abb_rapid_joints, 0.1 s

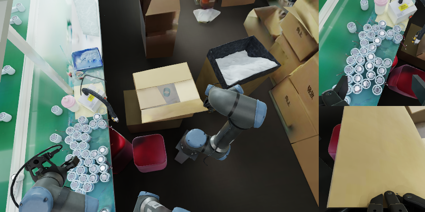R joints -169 -104 -132 -68 125 -130, 72 -583 12, 48 55 -68, 66 -74 -13, 0. L joints -74 -66 -85 -95 72 33, 409 200 549, 45 -19 -87, -38 -93 0, 87. Camera 40 39 1359, 21 -32 -92, -83 -56 0
T_ROB_R: MoveAbsJ [-169.4,-103.8,-131.8,-68.3,125.2,-130.3], vmax, fine, tool0;
T_ROB_R: g_MoveTo 0.2;
T_ROB_L: MoveAbsJ [-73.9,-66.3,-84.6,-95.4,72.3,33.5], vmax, fine, tool0;
T_ROB_L: g_MoveTo 87.2;

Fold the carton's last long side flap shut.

T_ROB_R: MoveAbsJ [-166.2,-99.5,-126.0,-76.2,127.4,-118.7], vmax, fine, tool0;
T_ROB_R: g_MoveTo 0.1;
T_ROB_L: g_MoveTo 87.3;
